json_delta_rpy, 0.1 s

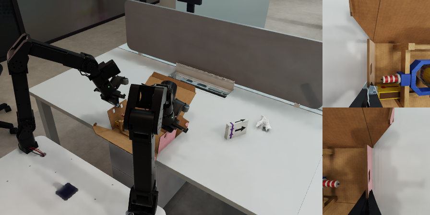R 338 -162 90, 36 12 -92, -2 -99 -13, 3. L 346 122 96, 37 -15 -92, -3 -99 15, 3. Camera -411 -663 833, 67 48 -57, 58 -81 0

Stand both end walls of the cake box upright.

{"right": {"position": {"x": 0.2, "y": 1.6, "z": 0.3}, "rotation": {"roll": -1.2, "pitch": -0.1, "yaw": 0.1}, "grip": 0.00}, "left": {"position": {"x": -0.2, "y": -2.2, "z": 0.0}, "rotation": {"roll": 1.6, "pitch": 0.0, "yaw": -0.3}, "grip": 0.00}}
